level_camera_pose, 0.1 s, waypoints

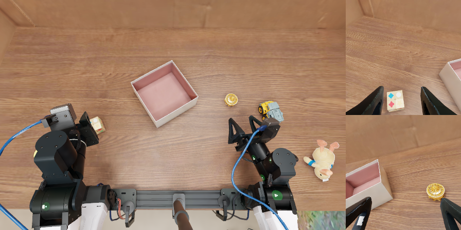R 238 631 188, -28 23 93, 92 32 20, 82. L -260 550 170, -23 48 85, 96 -3 27, 42. Camera 791, 2 95 31, 100 -2 0
R559658297472523593592532520082 L435637292477548585596497527042

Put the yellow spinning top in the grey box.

R562655300477529593596524516082 L428633292470555578592494539042
